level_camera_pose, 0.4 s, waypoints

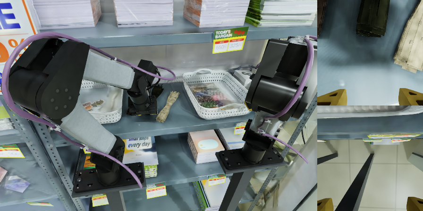R 360 401 542, -13 95 27, 98 9 16, 58. L -49 451 578, 10 86 51, 99 -11 -1, 39. Camera 521, 0 59 81, 100 0 0
R590600386487595527598509516058 L488613394510586551599489499039

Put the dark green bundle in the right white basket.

R581611387495598518600504509058 L477616385502592539596486526040
